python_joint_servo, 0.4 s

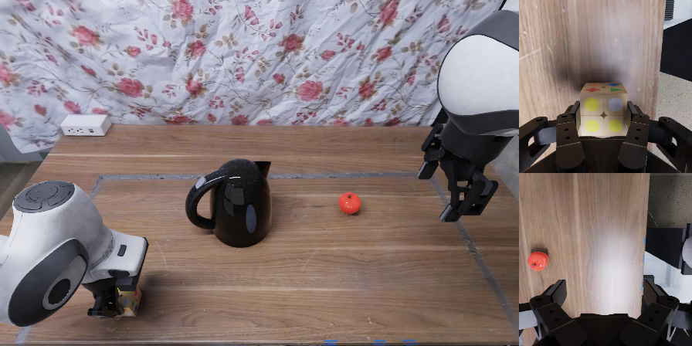R joints -1 -40 -1 -153 -1 112 44, 328 -261 308, -2 0 -100, -100 1 2, 85. L joints -33 -11 60 -175 42 165 32, 270 317 48, -1 0 -100, -100 2 1, 46. Camera 11 42 688, 70 -2 -72, -1 -100 2
right.servo_j([-0.015, -0.702, -0.011, -2.670, -0.010, 1.950, 0.774])
right.gripper.move(0.085)
left.servo_j([-0.570, -0.195, 1.056, -3.048, 0.742, 2.880, 0.553])
left.gripper.move(0.046)

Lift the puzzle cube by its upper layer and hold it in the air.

right.servo_j([0.033, -0.699, -0.038, -2.665, 0.103, 1.948, 0.759])
left.servo_j([-0.456, -0.513, 0.987, -3.046, 0.769, 2.582, 0.565])
left.gripper.move(0.006)
